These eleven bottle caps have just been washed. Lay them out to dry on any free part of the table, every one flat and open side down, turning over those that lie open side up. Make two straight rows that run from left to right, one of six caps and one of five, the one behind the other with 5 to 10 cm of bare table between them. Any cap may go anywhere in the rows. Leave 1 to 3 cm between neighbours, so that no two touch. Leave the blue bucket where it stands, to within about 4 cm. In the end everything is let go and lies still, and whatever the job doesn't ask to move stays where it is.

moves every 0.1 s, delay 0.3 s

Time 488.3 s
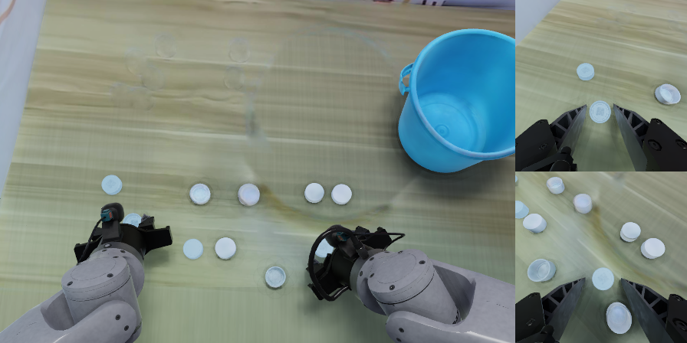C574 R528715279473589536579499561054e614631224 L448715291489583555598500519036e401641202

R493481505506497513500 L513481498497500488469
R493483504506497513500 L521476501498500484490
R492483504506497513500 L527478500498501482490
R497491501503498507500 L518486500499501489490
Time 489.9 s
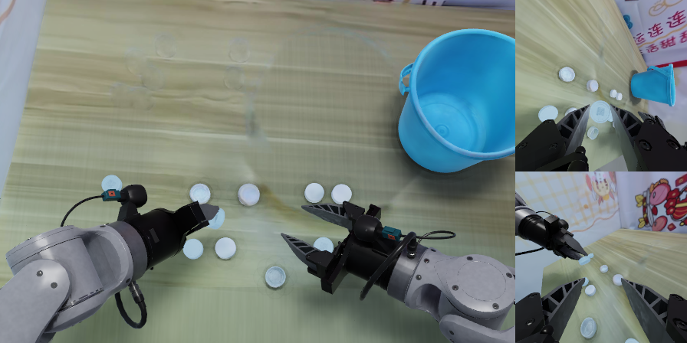C574 R513683285418534546556529577054e620618220 L486689288559569541567429523031e401639199

R494486499505497514500e493518495 L516482499496500481490
R494488499505498515500 L515483499496500481490
R493490499505497514500 L514484500497500480490
R493491500506497514500 L514485499496500480490
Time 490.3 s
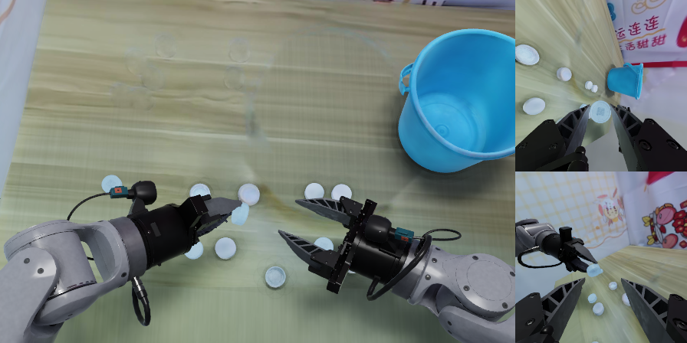C574 R510676286411513544546533583054e618622219 L495680287577551537544414527031e403641197

R494491501506498513500 L511489499496500483490
R494494501504498511500 L509491499497500486490
R495495501503498509500 L507494500497500488490
R496497501502499506500 L505496500498500492490
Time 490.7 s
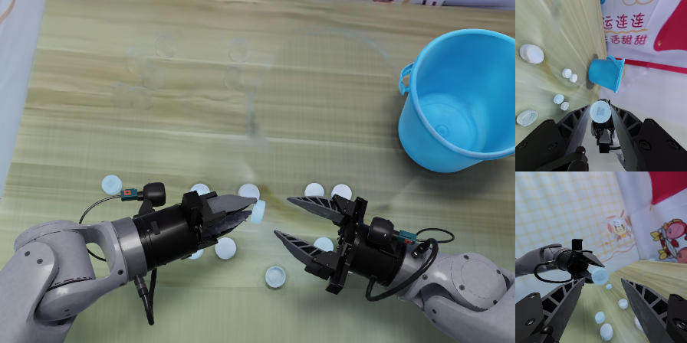C574 R508671285409491540535535587054e614630219 L501673287589529534519407531031e407644196

R497498501502499504500 L504496500499500494490
R497497500502499504500 L504495500499500494490
R497497500502499505500 L504496500499500494490
R497497500502499505500 L504496500499500494490e498500503
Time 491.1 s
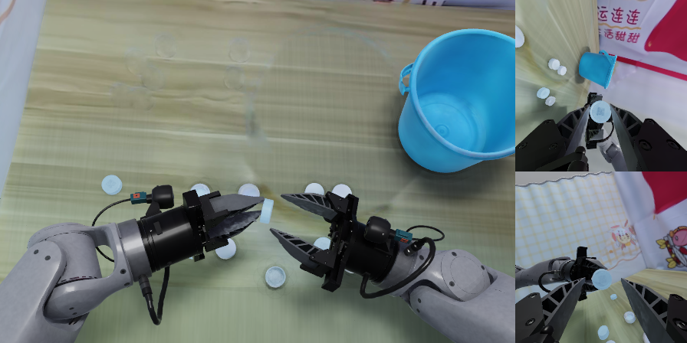C574 R506669285410479538529535589054e611636220 L504671286593517533505406534031e409647196

R497498501502499504500 L504495499499500493490e497499504
R498498500502500503500 L503498499499500496490
hold
hold
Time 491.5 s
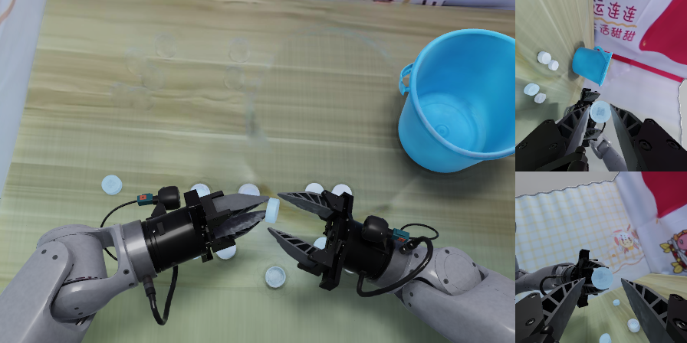C574 R505668286411473536526534590054e608639221 L505669286594509533497406535031e410648196

hold
hold
hold
hold
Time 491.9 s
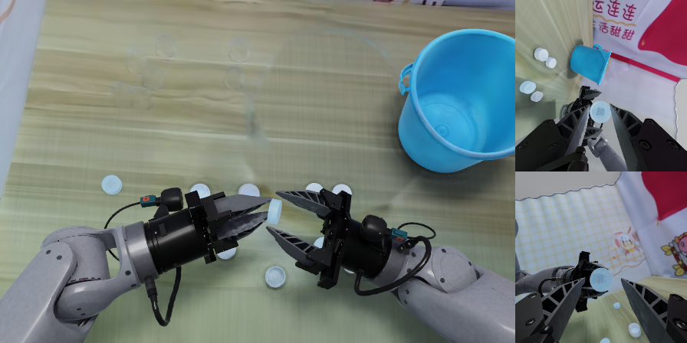C574 R505668286411471536525533591054e607640221 L506668286594507533495407536031e410648197

hold
R499500500500500500460
R499500500500500500460 L500499500
R500500500500500500460
R500500500500500500469
R500500500500500500469 L499499500500500500524
R500500500500500500469 L499500500500500500524
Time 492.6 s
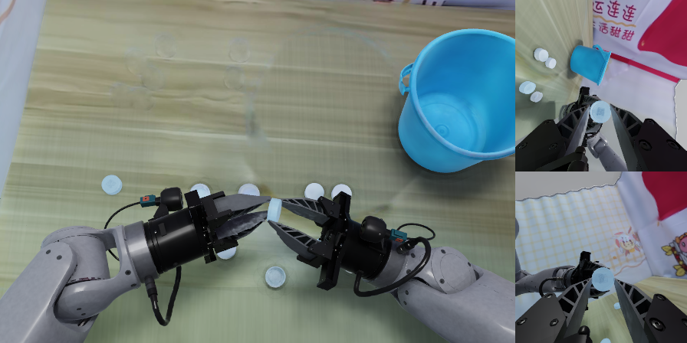C574 R505668286411470536525533591031e607640221 L506668286594507533495407536031e410648197

R503507501498500495490 L494506502502500506521e488491505
R506515503497500490490 L488512503503500512500e483486507
R505520507496501485490 L484517503504501517500
R501522511496501484490 L483521505505501520500
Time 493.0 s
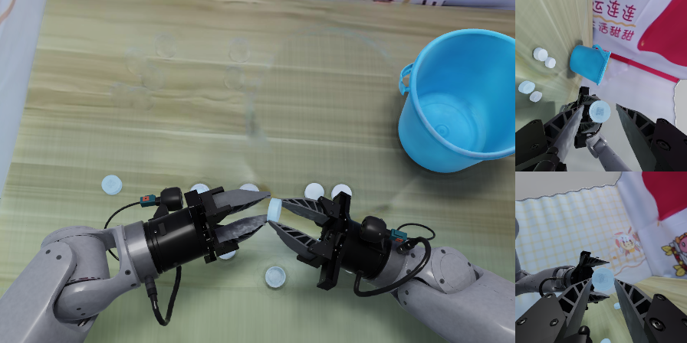C574 R505668286411471536526534591031e608640221 L506669286594508533496407536052e409647197

R498521512496500484490 L484523506506501520500
R497521513496501484490 L485522507506501520500
R497519514496501484490 L486522507505500520500
R498520513496501484490 L488522508505501519500
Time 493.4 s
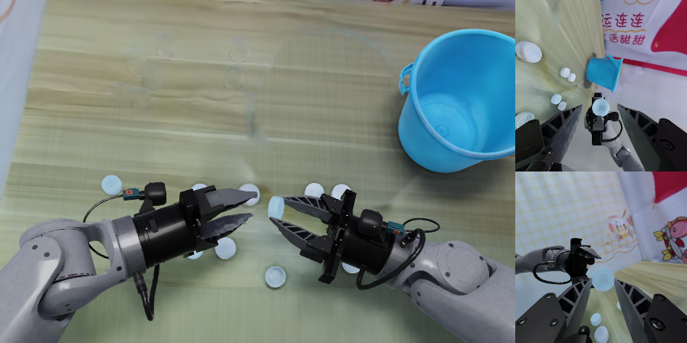C574 R506679289408496538535533588031e611636222 L499678288589532534522407529054e403642200

R499519514497501484490e499500503 L489523507505501519500
R500520513496500484490e498502504 L488522509505501519500
R501519514496501484490 L488521509505501519500
R502520513497501484490 L487520511506501520500
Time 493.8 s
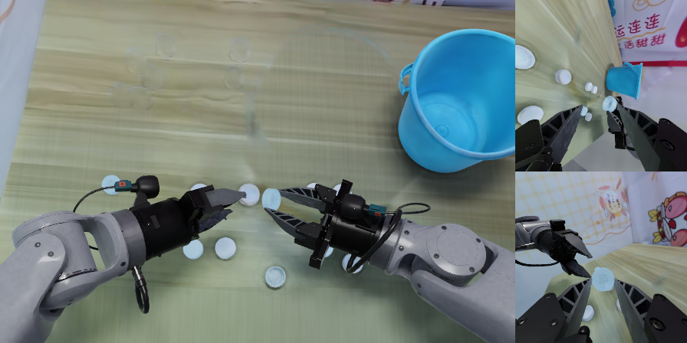C574 R505687294410517539543530585031e611635224 L494687291578551536545414524054e402641203

R503517512497501485490 L488518510505501519500
R503517510496501485490 L489515510505501518500
R503515509496500484490 L489513510505501519500
R503514508497500484490 L490512509505501519500
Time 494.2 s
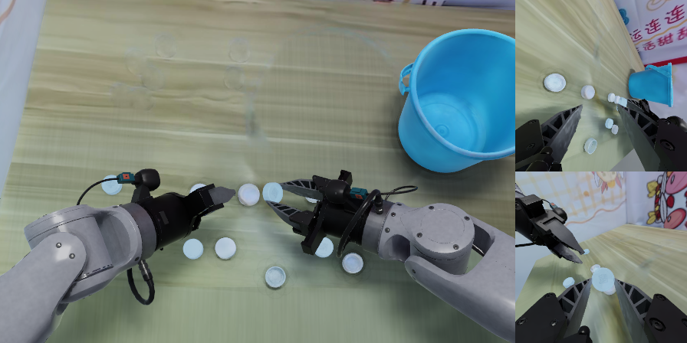C574 R506697299417541538550524583031e610635227 L488696295561569540569429518054e402643207

R503512507497501485490 L491510509506501518500
R503512505496501485490 L492510508505501518500
R502510505496500484490 L493509507505501519500
R501508505497500486490 L494507506505501517500
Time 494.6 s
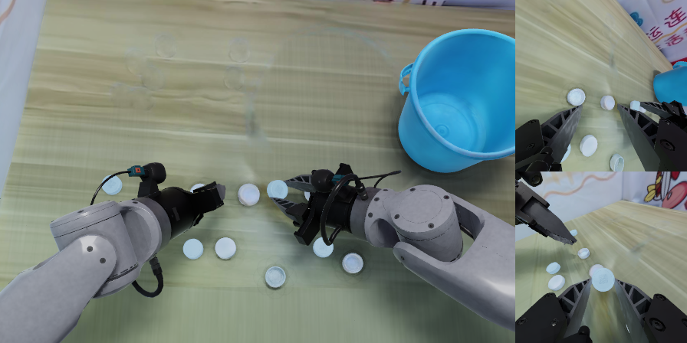C574 R509705302430562536556517581031e609636231 L482702299539580545586451513054e404646211

R498503504499500492490e491509505 L498505503503501510500
R499504502499500492490e491509504 L497505502502501510500
R500506500498501491490 L495505503503500512500
R499504501498500492490 L498505503503500510500
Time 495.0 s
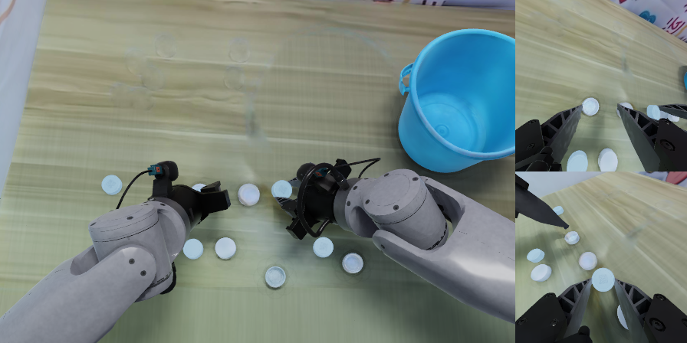C574 R511710303445577532560509580031e605639235 L478705301519584550596473509054e409650216

R498502501498500494490 L499504501501501507500
R499502502499500494490 L498504501501501507500
R499503501499500494490e495499512 L498504502502500508500
R500504501498500494490e495498514 L499506501502500508500e512508500
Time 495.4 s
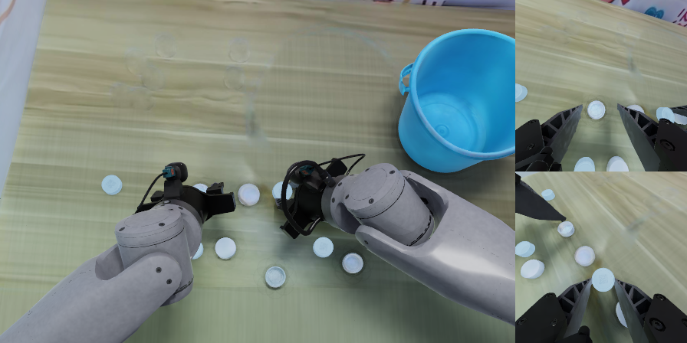C574 R511713303455584530561504579031e602642237 L477707302507584553599487508054e412653218

R501503503499500493490 L499505501502501508500
R500501503500500496490 L500504499501500504500
R498499500 L501502499
R500500501
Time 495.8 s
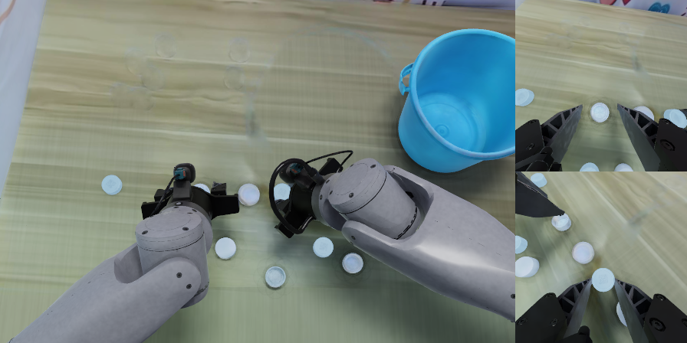C574 R512714303463589528562501579031e599642241 L476709303498583556600497508054e415655219

hold
hold
hold
hold
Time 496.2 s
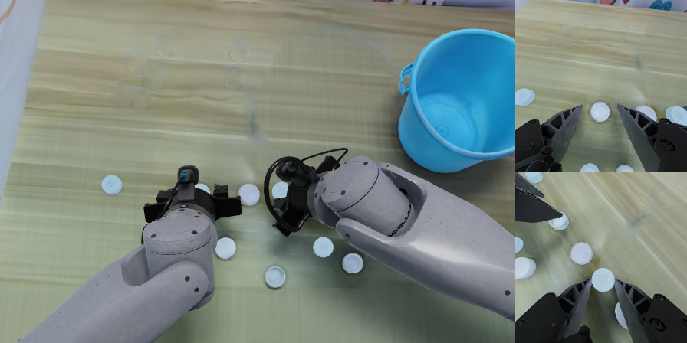C574 R511715303465589528562500579031e598643242 L476709303496583556600499508054e417656219

R501501499 L500508500
R500503498 L500516500
R500503498500500500524 L500516499
R501503499500501500524e504493506 L500511499
R500499500500501500520e505490508 L500505500499500500460
R503494503 L499502500499500500460
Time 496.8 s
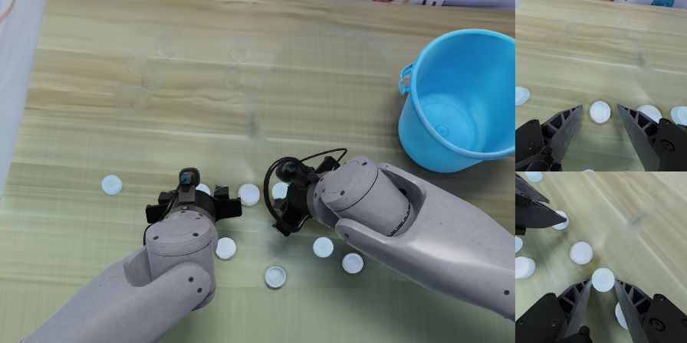C574 R511715303465589528562500579033e598643242 L476713303496583556600499508054e417656218

R500485502503499505500 L500500500500500500460
R498479499503499510500 L499500501500500501468
R500478498504500512500 L503489499499500494468
R499479496504500513500e519483488 L508478496497500488468
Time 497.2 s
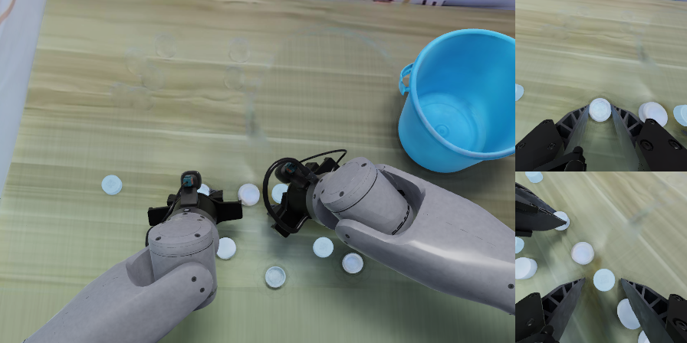C574 R511714302463589528562501579054e600640244 L476716303496583555600499508033e417656218

R499481492504499514500e519483486 L510474494497500484490e491495487
R500480491504499514500 L514476492496499482490e492494484
R501482490504500513500 L513478489495499481490
R502482489504500514500 L514476491496499481490
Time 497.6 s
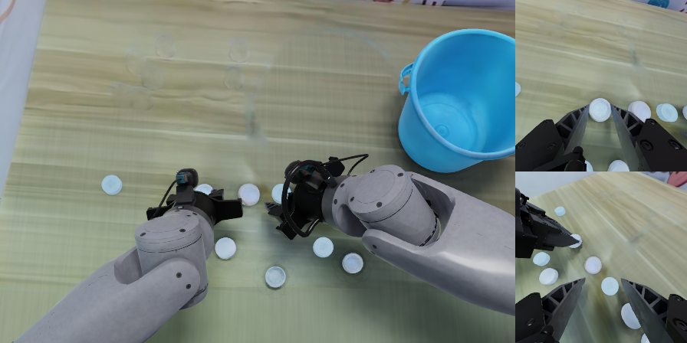C574 R508703301444576533559509580054e607634239 L480709301509585553599484508033e415654216

R503482487503499514500 L511477490496499482490
R504483488503499513500 L512477490496499481490
R504482488504500514500 L510477491495499481490
R505482487504500514500 L510476491495499482490
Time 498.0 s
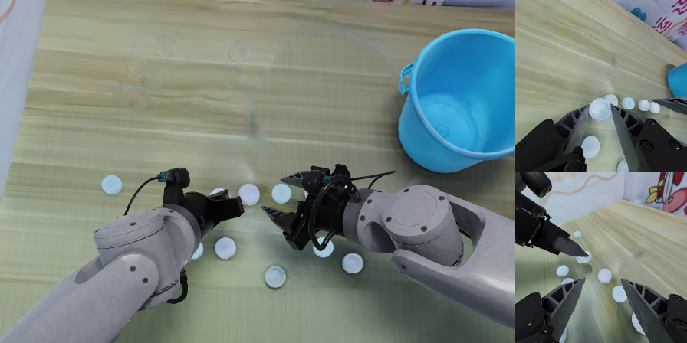C574 R507695297429560536555517581054e613629233 L487700296533582546590458511033e411651211

R506484486503499513500 L509475492496499482490
R506484488503499514500 L509475492496499481490
R506484489504500514500 L508477492495499482490
R506486490504500513500 L508479493495500482490
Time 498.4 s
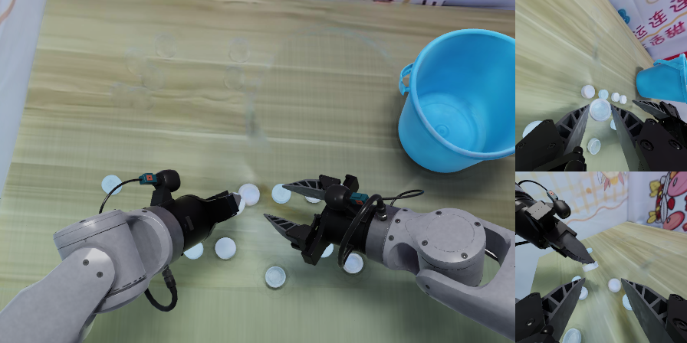C574 R507687293418544538551523583054e616625228 L492691293553574542577437515033e407648206

R504487490503499514500 L508480495496500481490
R504488492503499514500 L506483496495499482490e504500486
R502489493503500514500 L506485495495499482490
R500489494503500515500e494515493 L507485497495499481490
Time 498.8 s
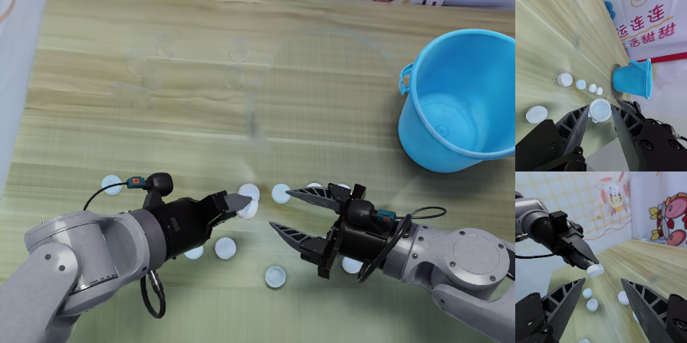C574 R508679289411522539544527586054e618623224 L497681289572559537556419520033e406645201

R497490494503499515500e492519493 L507488497494499481490
R497491497503500515500 L508488498495499481490
R495491498504500515500 L508490498495499481490
R494492500504500515500 L508491498495499481490
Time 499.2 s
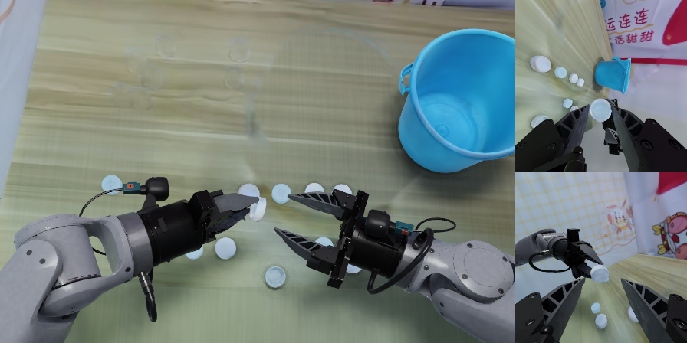C574 R508673286407501538536531588054e616626223 L501674287585539534531409526033e408646197

R494495501503500511500 L506494498496499486490
R495497501502500507500 L505497498497500491490e499500502
R496497501501500506500 L504496499498500492490e496499505
R497497501501500506500 L504497499498500493490
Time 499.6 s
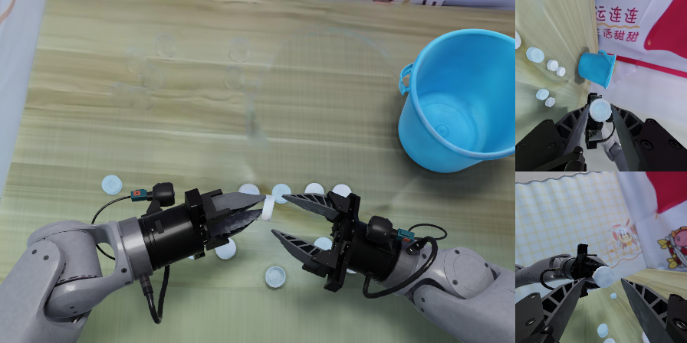C574 R507669285409480537529533590054e612634222 L504670286593517533506406532033e412648195

R498498501501500504500 L503498499498500495490
hold
Re498503495 Le496498503
Re499503495 Le496498503
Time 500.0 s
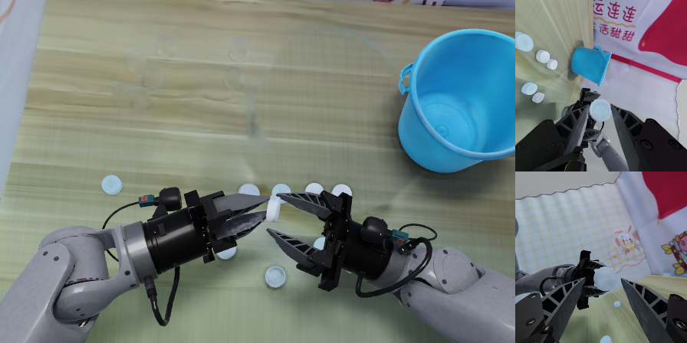C574 R505668285411471535525534591054e609639223 L506669286594508533495407536033e412649195

hold
hold
hold
hold
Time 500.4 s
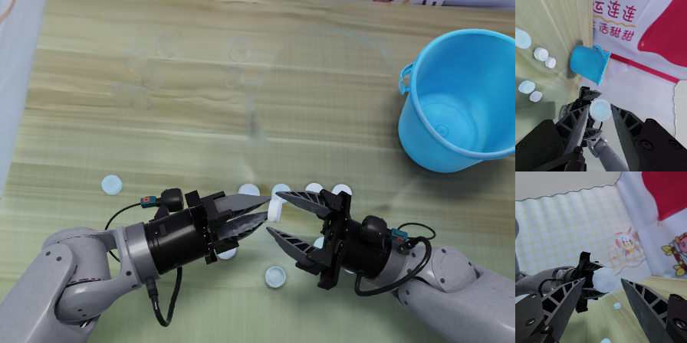C574 R505668286411470536525534591054e608640222 L506668286594507533494407536033e411648196

R500500500500500500460
R500500500500500500460 L499500500
R500500500500500500460
R499500499500500500468 Le496498503
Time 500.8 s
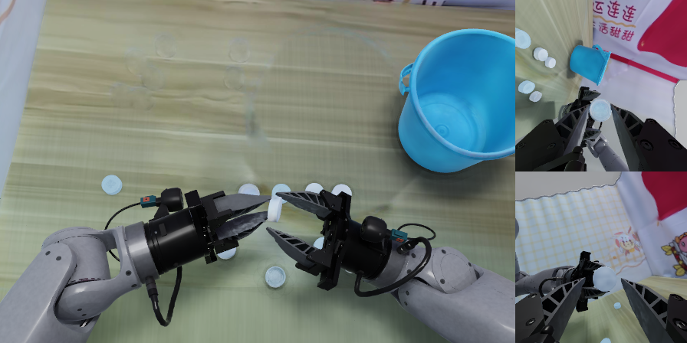C574 R505668286411470536525534591041e608640222 L506668286594507533494407536033e411648196

R499500499500500500468 L499500501500500501522e494497504
R500500499500500500468 L499500501500500501522
R502507499498501495490 L493506502502500506519
R504515499496502490490 L488511503503500512500
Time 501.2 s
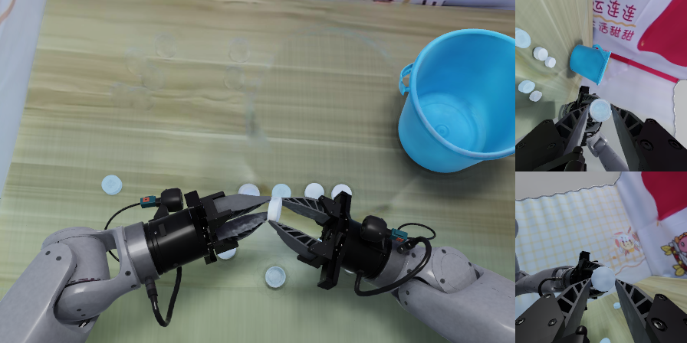C574 R505668286411471536526534591033e608640222 L506668286594507533494407536034e410648196

R502519499495502488490 L479517506504500516500e481485507
R498520500495502487490 L474521506504501517500e481483507
R497514500496502490490 L479518505503500513500
R495513500496502491490e503497495 L479517507503500513500
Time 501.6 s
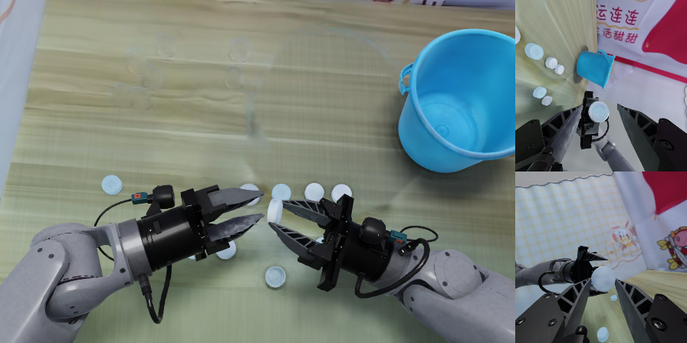C574 R505672286410480538530534589033e610638221 L502672287593517534505406534053e407645197

R493517500495502488490e502497495 L475521507504500515500
R495512500496502491490 L478516508503500513500
R496511499496502491490 L478516507502500513500
R495517500495503488490 L473519509504500515500
